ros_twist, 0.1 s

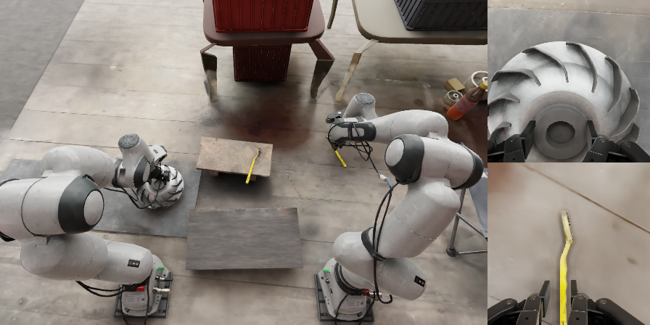R 577 -447 47, -1 0 -100, 38 -92 -1, 28. L 367 383 79, 0 1 -100, 0 -100 -1, 62. Camera -108 -17 1210, 46 2 -89, 2 -100 -1

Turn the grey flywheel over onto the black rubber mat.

right_twist: {linear: {x: -0.002, y: -0.003, z: -0.047}, angular: {x: 0.00, y: 0.00, z: 0.00}}
right_gripper: {position: 0.028}
left_twist: {linear: {x: 0.001, y: 0.000, z: -0.023}, angular: {x: 0.00, y: 0.00, z: 0.00}}
left_gripper: {position: 0.021}
